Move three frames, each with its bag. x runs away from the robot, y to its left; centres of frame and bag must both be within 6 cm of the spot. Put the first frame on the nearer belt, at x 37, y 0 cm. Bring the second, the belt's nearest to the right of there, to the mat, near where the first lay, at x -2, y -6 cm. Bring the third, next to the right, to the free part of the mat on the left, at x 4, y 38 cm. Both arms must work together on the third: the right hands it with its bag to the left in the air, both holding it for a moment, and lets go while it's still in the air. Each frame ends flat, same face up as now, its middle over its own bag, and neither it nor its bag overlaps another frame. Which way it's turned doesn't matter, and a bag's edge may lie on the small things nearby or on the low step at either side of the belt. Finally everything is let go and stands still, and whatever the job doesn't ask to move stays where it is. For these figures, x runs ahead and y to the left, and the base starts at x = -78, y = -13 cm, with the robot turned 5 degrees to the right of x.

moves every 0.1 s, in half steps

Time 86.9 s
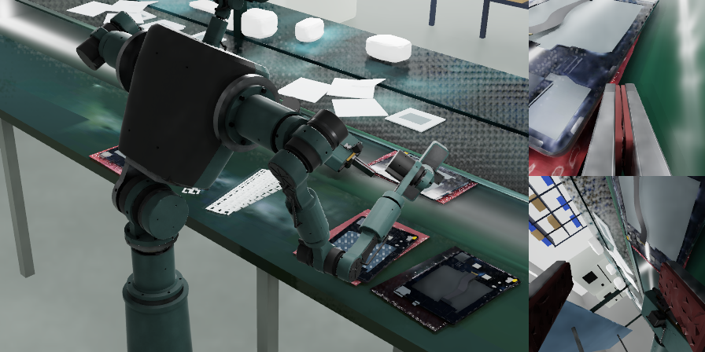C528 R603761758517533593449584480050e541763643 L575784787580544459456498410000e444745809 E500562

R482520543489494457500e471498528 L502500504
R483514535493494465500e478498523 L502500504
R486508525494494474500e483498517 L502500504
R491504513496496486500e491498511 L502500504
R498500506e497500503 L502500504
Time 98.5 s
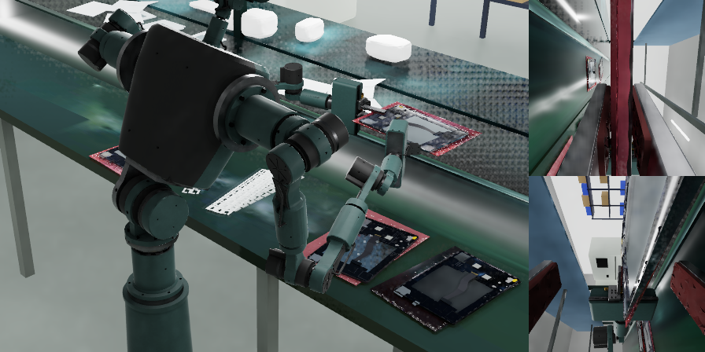C528 R588738757526500597500600500069e525766635 L582744798586501449500400499009e451738810 E500562

R478448421500500500511
R477442410502500501514
R476446411500500500510
R486466449
R498492487
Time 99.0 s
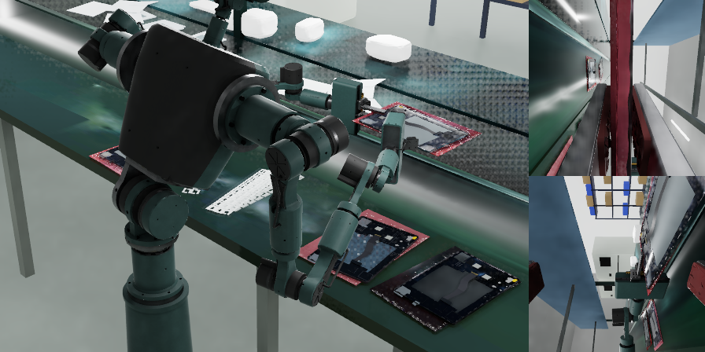C528 R583726738526499596500600501086e521767625 L582744798586501449500400499009e451738810 E501561

hold
hold
hold
E760448
E760448
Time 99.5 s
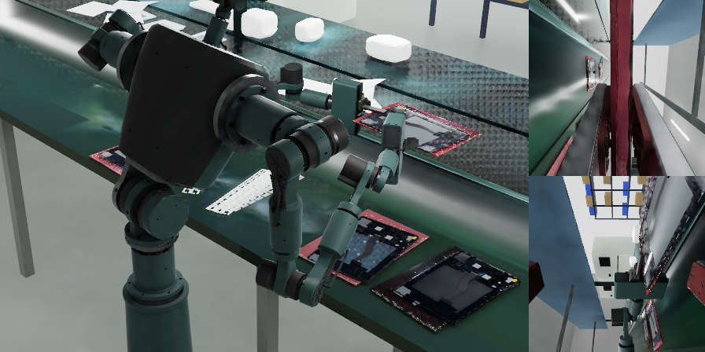C528 R583726738526500596500600500086e521767625 L582744798586501449500400499009e451738810 E513555

E715481
E645499
E573499
E518499
hold
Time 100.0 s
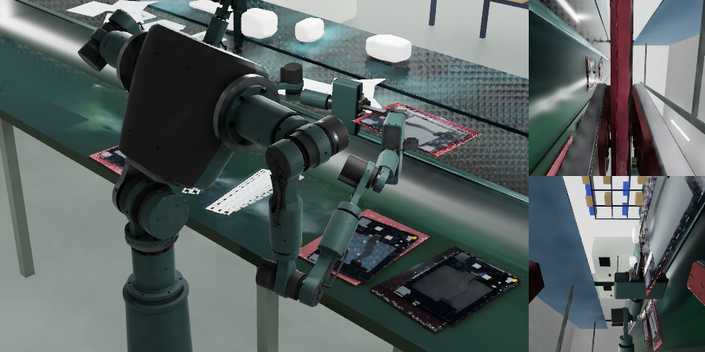C528 R583726738526500596500600500086e521767625 L582744798586501449500400499009e451738810 E552552

hold
L500500504e502498502
L496496518500498500491e498500502
L493494536498494498491e494504504
L487494552498492496491e490506504
L482494568500490496491e486508506
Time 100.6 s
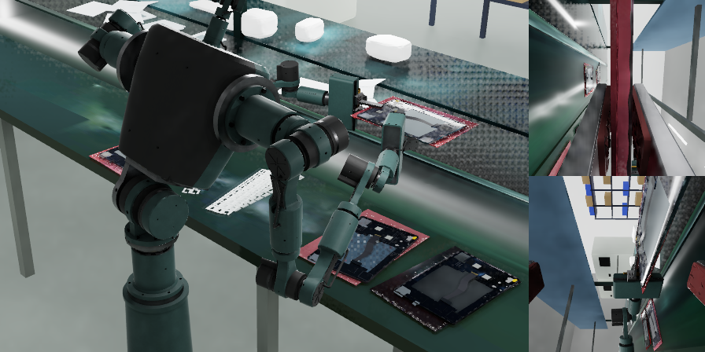C528 R583726738526500596500600500086e521767625 L580742807588498453498400500009e449739811 E552552

L476492585500486496491e482510508
L467490601498484496492e478512509
L457492615498482496491e476512509
L447494627500478496491e474514509
L436496638502474498492e470516507
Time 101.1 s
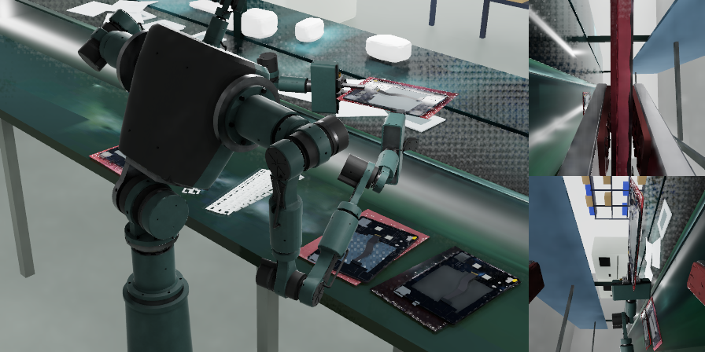C528 R583726738526500596500600500086e521767625 L569739837595494469494400500009e443742813 E552552

L420498648502472498491e468516507
L404502651504472498491e468514509
L388502657504468498491e466514509
L374506655504466500491e464514507
L356510654504466502491e464512507
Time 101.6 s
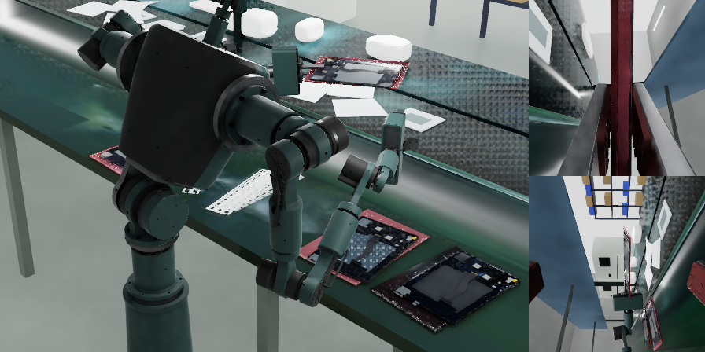C528 R583726738526500596500600500086e521767625 L539740879600494498493400495009e434746815 E552552

L336512652504462504491e464512507
L322512641504460504491e464514503
L307516629504460506491e466512503
L293518615502458508491e466510503
L284518598500456508491e468510501
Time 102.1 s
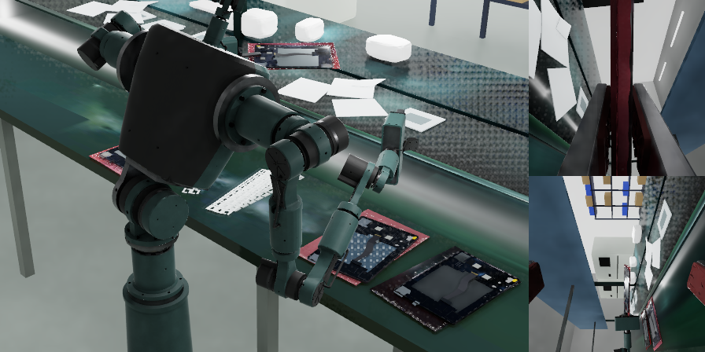C528 R583726738526500596500600500086e521767625 L488743914594498535502400491009e425749816 E552552

L276520580500456510491e468510501
L270520562500456510491e468508503
L271522540498456510491e470506503
L270520520496456510491e472506503
L278522500494456508491e474504503
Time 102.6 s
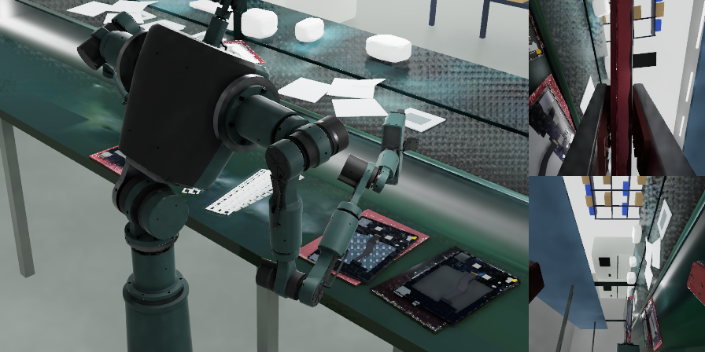C528 R583726738526500596500600500086e521767625 L426748925571507570514401496009e418751816 E552552

L285522482494458508491e478504503
L297520465494458508491e478502505
L311520451492458506491e482502502
L330522440490462504491e482502504
L342522430492462502491e482502504
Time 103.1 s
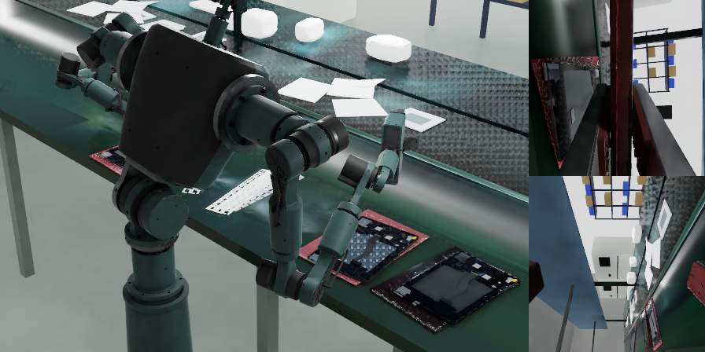C528 R583726738526500596500600500086e521767625 L375753913539516591518402509009e413751817 E552552

L360520426492464500491e484500504
L376520423490468500491e484500506
L394518423492470498491e486500506
L412516426494472498491e490500506
L424516430494476498491e490498506
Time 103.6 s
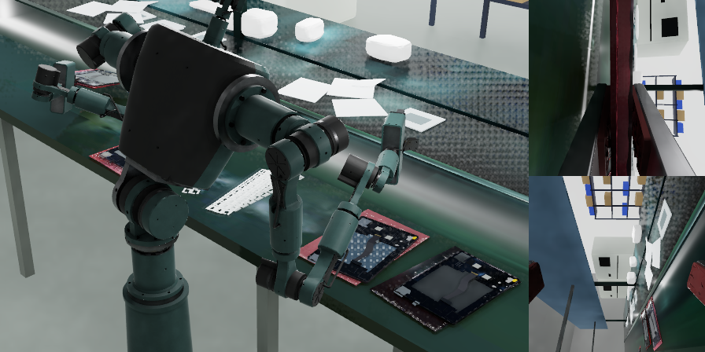C528 R583726738526500596500600500086e521767625 L345758893512522597513403521009e410751819 E552552

L438516438494480496491e490500506
L451512447494482498491e492500504
L465510459496486498491e496500504
L477508471498490498492e498500502
L488504482498494498491e498500502
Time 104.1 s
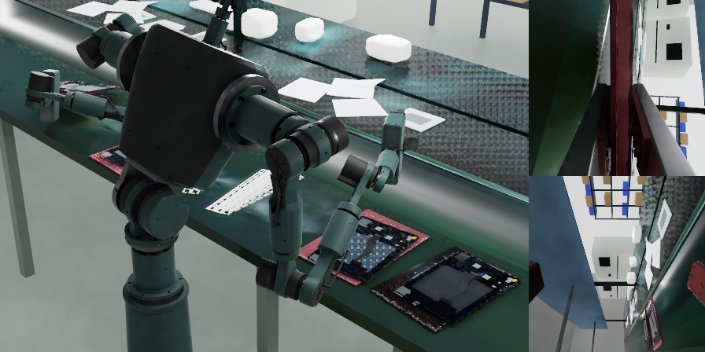C528 R583726738526500596500600500086e521767625 L335761881500526597507404526009e408751819 E552552

L494502492e498500502
hold
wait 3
L500512500
L502524502
L502526502
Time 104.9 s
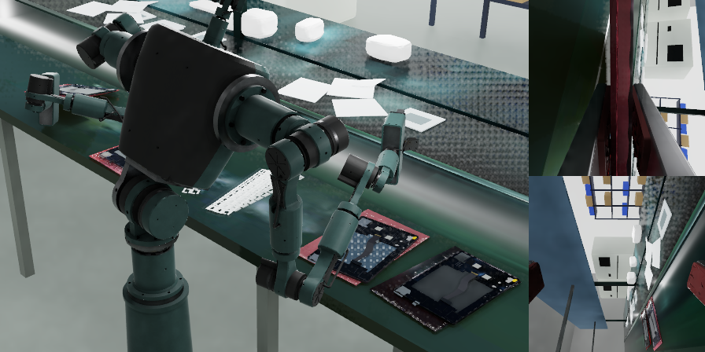C528 R583726738526500596500600500086e521767625 L335764881499526596507404526009e408751819 E552552

L502518500
L500508498494500500514
L500504498486500498512
L500502500484498498524
L500502500484498498518
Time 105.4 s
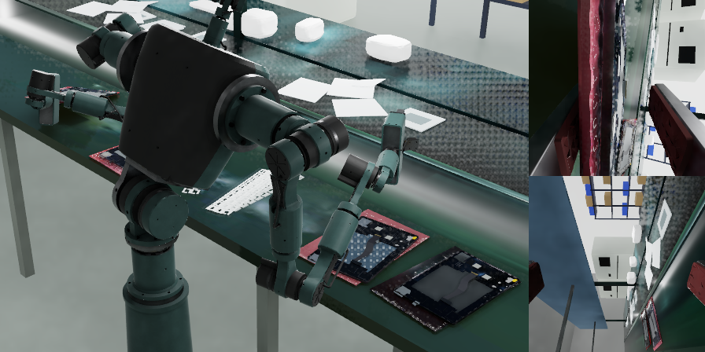C528 R583726738526500596500600500086e521767625 L335766881499535594506406535036e408751819 E552552

L500504498484500496527
L498502498484500498520
L498510498480498498520
L500522496476498497513
L500526494476498497517
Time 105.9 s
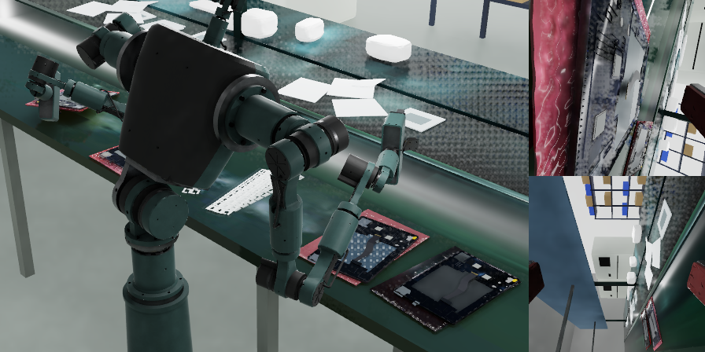C528 R583726738526500596500600500086e521767625 L335769880499552586502414552077e407750821 E552552

L500524492476498497513
L500514484486498498500
L499504476
L499502472
L499502472
